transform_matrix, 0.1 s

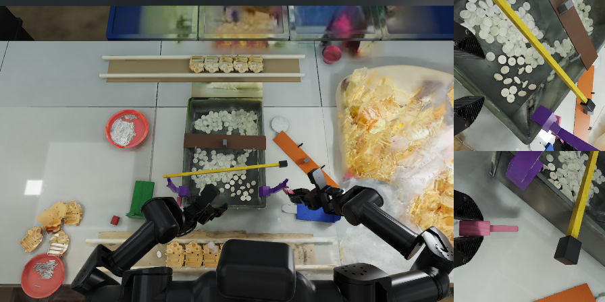R 368 -222 65, 29 49 -82, 58 -77 -25, 20. L 323 88 153, 42 -43 -80, -69 -72 3, 50. Camera 74 59 1389, 35 0 -94, 0 -100 0
right matrix: 0.758 0.582 0.295 0.368 0.402 -0.773 0.492 -0.222 0.514 -0.254 -0.819 0.065; gripper: 0.020
left matrix: 0.587 -0.694 0.416 0.323 -0.543 -0.719 -0.434 0.088 0.601 0.029 -0.799 0.153; gripper: 0.050

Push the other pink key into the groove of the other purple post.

right matrix: 0.799 0.538 0.269 0.359 0.325 -0.761 0.561 -0.218 0.507 -0.361 -0.783 0.064; gripper: 0.000
left matrix: 0.509 -0.776 0.372 0.332 -0.598 -0.630 -0.495 0.057 0.619 0.029 -0.785 0.158
